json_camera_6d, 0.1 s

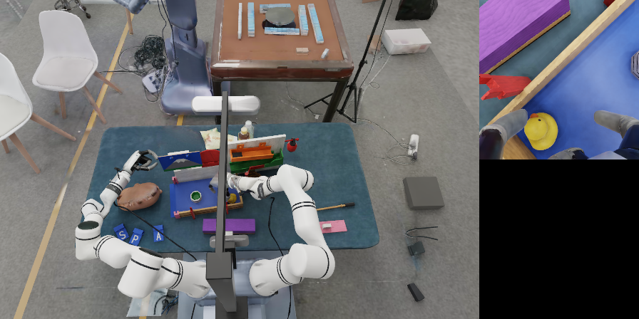R -86 167 1324, -5 77 64, -82 -39 41, 66, tips 0 84 136, -12 142 153, -15 79 83, -30 81 74, -49 81 77. L -362 8 1231, 99 -13 6, -15 -84 52, 18, tips 3 95 118, 26 113 143, 27 71 84, 38 80 72, 51 86 60. Camera 1290, 0 -52 -85
{"right": {"position": [-0.086, 0.167, 1.324], "rotation": [-0.565, 0.505, -0.652, -0.824, -0.392, 0.410], "gripper": 0.066, "thumb": [0.000, 0.084, 0.136], "index": [-0.012, 0.142, 0.153], "middle": [-0.015, 0.079, 0.083], "ring": [-0.030, 0.081, 0.074], "little": [-0.049, 0.081, 0.077]}, "left": {"position": [-0.362, 0.008, 1.231], "rotation": [0.018, 0.524, 0.851, -0.145, -0.841, 0.521], "gripper": 0.018, "thumb": [0.003, 0.095, 0.118], "index": [0.026, 0.113, 0.143], "middle": [0.027, 0.071, 0.084], "ring": [0.038, 0.080, 0.072], "little": [0.051, 0.086, 0.060]}}

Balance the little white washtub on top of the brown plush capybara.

{"right": {"position": [-0.123, 0.163, 1.328], "rotation": [-0.569, 0.536, -0.623, -0.820, -0.426, 0.383], "gripper": 0.076, "thumb": [0.000, 0.085, 0.136], "index": [-0.012, 0.142, 0.153], "middle": [-0.015, 0.079, 0.083], "ring": [-0.030, 0.081, 0.074], "little": [-0.049, 0.081, 0.077]}, "left": {"position": [-0.362, 0.008, 1.231], "rotation": [0.018, 0.524, 0.851, -0.145, -0.841, 0.521], "gripper": 0.023, "thumb": [0.003, 0.095, 0.117], "index": [0.026, 0.113, 0.143], "middle": [0.027, 0.071, 0.084], "ring": [0.038, 0.080, 0.072], "little": [0.051, 0.086, 0.060]}}
